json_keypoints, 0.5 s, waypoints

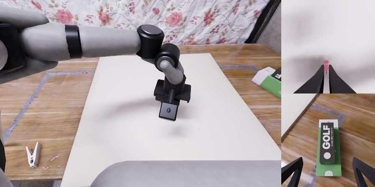R 401 -574 186, 71 35 -62, 44 -90 0, 75. L 356 -36 50, -1 -1 -100, 29 96 -1, 7. Base. Camera 65 59 425, 69 0 -72, 0 -100 0
{"right": {"points": [316.1, -615.7, 259.7, 379.8, -531.5, 185.6, 421.7, -616.5, 185.6]}, "left": {"points": [358.0, -35.3, 170.5, 360.4, -23.0, 50.4, 352.6, -48.9, 50.6]}, "base": [0.0, 0.0, 0.000]}

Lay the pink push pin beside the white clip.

{"right": {"points": [316.0, -615.9, 259.7, 379.5, -531.2, 185.6, 421.9, -617.4, 185.7]}, "left": {"points": [311.1, 145.1, 180.3, 308.3, 154.1, 60.2, 310.6, 134.3, 60.3]}}
